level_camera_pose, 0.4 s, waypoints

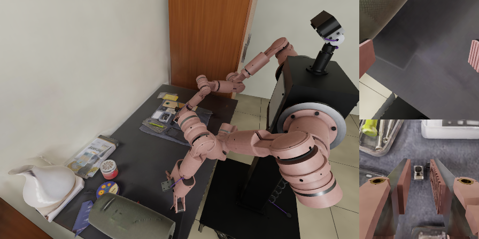R -43 733 885, -55 81 18, 32 0 95, 19. L -36 629 325, -29 95 9, -28 -17 95, 81. Camera 759, 0 63 78, 100 0 0
R489683471445581518532500595019 L491657331471595509472483595081

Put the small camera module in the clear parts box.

R489683471445581518532500595020
